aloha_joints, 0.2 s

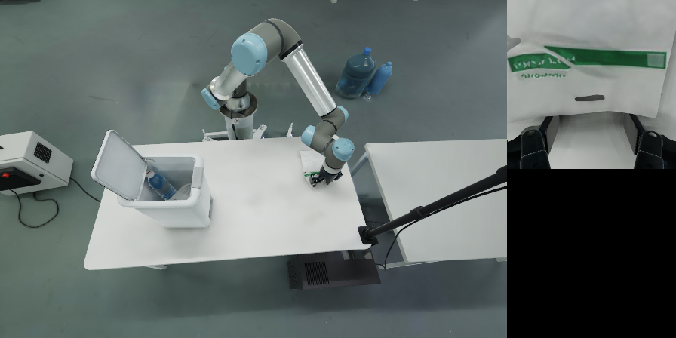R joints 164 -127 -91 -52 89 -139, 317 602 9, 0 -1 -100, -56 83 0, 65. Camera 851 481 959, -44 -19 -88, -41 91 1
[2.858, -2.208, -1.588, -0.905, 1.557, -2.432, 0.74]

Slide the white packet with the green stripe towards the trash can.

[2.875, -2.180, -1.636, -0.885, 1.557, -2.422, 0.75]
